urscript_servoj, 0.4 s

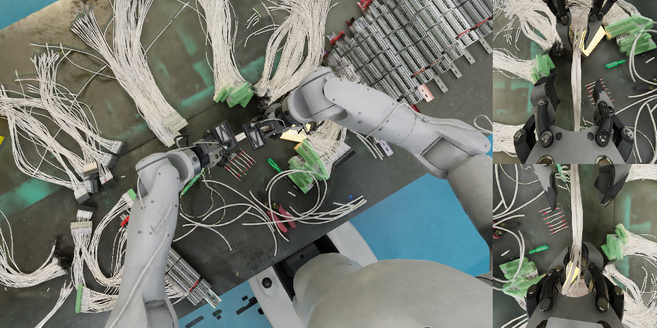R joints -39 -60 41 -86 -46 -45 59, 475 -52 160, 18 55 -81, 98 -11 14, 19. L joints 24 -60 -14 -65 64 -51 5, 486 28 163, 5 -80 -60, -98 7 -18, 61. Camera 345 65 921, 8 -5 -100, -53 -85 0
servoj([-0.6849, -1.0470, 0.7188, -1.5066, -0.8055, -0.7875, 1.0216]) # right
rq_move(214) # right
servoj([0.4149, -1.0439, -0.2511, -1.1264, 1.1175, -0.8884, 0.0869]) # left
rq_move(126) # left

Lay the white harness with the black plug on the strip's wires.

rq_move(255) # right
servoj([0.3853, -1.0405, -0.2008, -1.1242, 1.0998, -0.8748, 0.0969]) # left
rq_move(129) # left
